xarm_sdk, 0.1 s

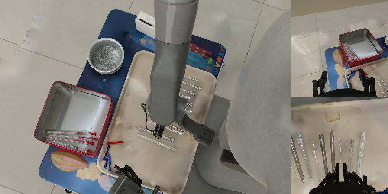R 208 2 36, -1 0 -100, 2 100 0, 7. L 266 212 233, 82 -14 -55, -18 -98 -2, 70. Camera 182 208 1107, 9 -25 -96, -94 -35 0
right.set_servo_cartesian([208.1, 2.2, 36.2, 179.9, -0.4, 179.0])
right.set_gripper_position(84)
left.set_servo_cartesian([265.8, 211.9, 233.5, -178.4, -56.4, -11.8])
left.set_gripper_position(850)

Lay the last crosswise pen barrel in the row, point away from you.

right.set_servo_cartesian([209.5, 3.1, 31.2, 179.9, -0.5, 178.9])
right.set_gripper_position(0)
